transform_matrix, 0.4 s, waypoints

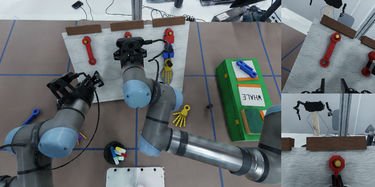R 611 21 253, 88 11 -46, 11 -99 -2, 7. L 476 161 247, 85 -6 -52, 20 -88 43, 35. Camera 199 -14 797, 34 -2 -94, -1 -100 2
right matrix: 0.461 0.113 0.880 0.611 0.039 -0.994 0.107 0.021 0.887 -0.015 -0.462 0.253; gripper: 0.007
left matrix: 0.482 0.198 0.854 0.476 0.465 -0.883 -0.058 0.161 0.743 0.425 -0.518 0.247; gripper: 0.035

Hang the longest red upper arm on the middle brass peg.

right matrix: 0.459 0.111 0.882 0.612 0.040 -0.994 0.105 0.020 0.888 -0.013 -0.460 0.254; gripper: 0.000
left matrix: 0.451 0.118 0.884 0.535 0.050 -0.993 0.107 0.177 0.891 -0.004 -0.454 0.266; gripper: 0.036
